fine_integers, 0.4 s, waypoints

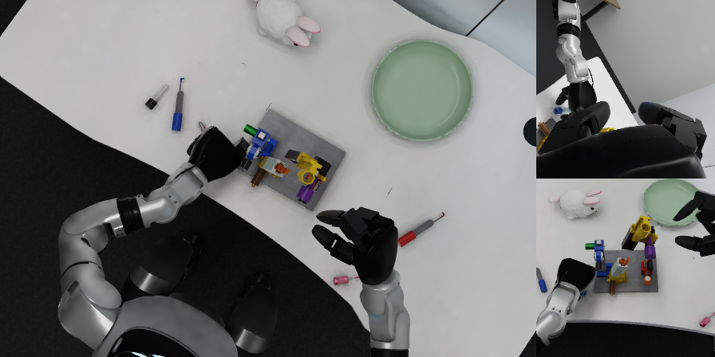R 294 -90 321, 4 97 -22, 49 17 85, 30, tips -10 55 135, -11 94 132, -47 33 64. L 318 124 28, 8 11 -99, 87 -49 1, 31, tips 6 62 125, 9 102 132, 44 39 55. Camera 242 -26 1392, 6 4 -100, 50 -87 0
29383,-8962,32058,-6064,-21675,-17479,2993,-1042,5491,13457,-1137,9353,13203,-4673,3274,6422,31782,12365,2834,-26581,-15472,-1913,3091,592,6187,12484,850,10187,13205,4400,3856,5495

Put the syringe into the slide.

29390,-8965,32051,-6071,-21678,-17474,3553,-1040,5506,13455,-1121,9297,13190,-4672,3274,6415,31641,12332,915,-26612,-15434,-1700,2795,606,6135,12495,851,10188,13205,4399,3857,5490
